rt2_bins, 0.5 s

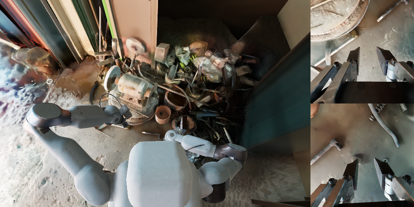R 282 -108 122, 9 1 -100, -70 -71 -7, 29. L 389 190 269, 11 -13 -99, -76 -65 0, 29. Camera 10 18 1503, 39 -3 -92, -3 -100 2

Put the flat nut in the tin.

0 95 125 98 128 137 123 183 128 128 128 128 128 128 179
